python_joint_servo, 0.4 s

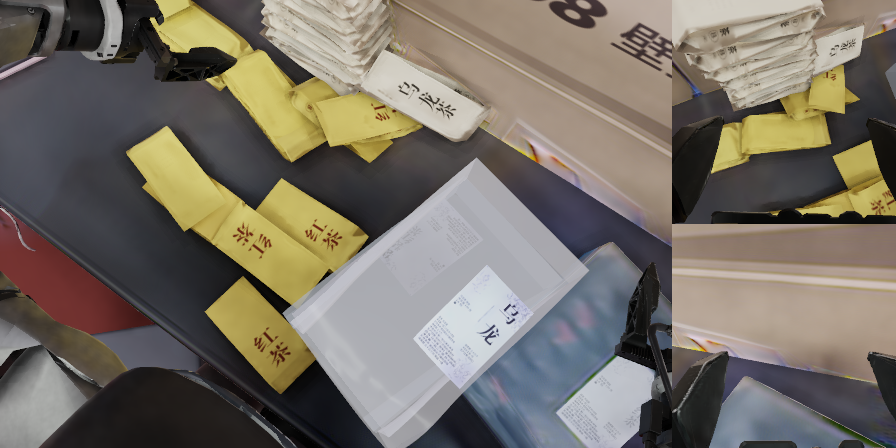R joints -18 -25 -21 -24 21 56 24, 367 -208 149, 92 25 -31, 25 -97 -3, 82. L joints -15 88 30 -8 -64 76 -36, 294 272 216, 70 -32 -64, -40 -92 3, 82. Camera 103 -12 697, 23 17 -96, 59 -81 0
right.servo_j([-0.315, -0.439, -0.374, -0.415, 0.364, 0.984, 0.424])
right.gripper.move(0.082)
left.servo_j([-0.270, 1.535, 0.515, -0.140, -1.122, 1.328, -0.635])
left.gripper.move(0.082)

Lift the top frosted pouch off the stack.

right.servo_j([-0.159, -0.461, -0.313, -0.525, 0.285, 0.810, 0.444])
left.servo_j([-0.271, 1.503, 0.369, -0.099, -1.136, 1.237, -0.786])
left.gripper.move(0.072)
